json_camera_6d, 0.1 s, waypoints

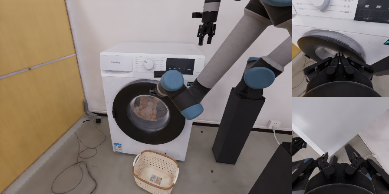R 338 -306 800, 2 88 48, 76 -32 56, 85. L 75 -22 774, -6 13 99, 100 -3 7, 1. Camera 1018, 0 -88 -48
{"right": {"position": [0.338, -0.306, 0.800], "rotation": [-0.648, -0.354, 0.674, 0.761, -0.319, 0.564], "gripper": 0.085}, "left": {"position": [0.075, -0.022, 0.774], "rotation": [-0.043, -0.991, 0.128, 0.997, -0.034, 0.070], "gripper": 0.001}}

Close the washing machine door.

{"right": {"position": [0.338, -0.306, 0.800], "rotation": [-0.648, -0.354, 0.674, 0.761, -0.319, 0.564], "gripper": 0.085}, "left": {"position": [0.081, -0.026, 0.789], "rotation": [-0.040, -0.992, 0.123, 0.998, -0.032, 0.062], "gripper": 0.000}}
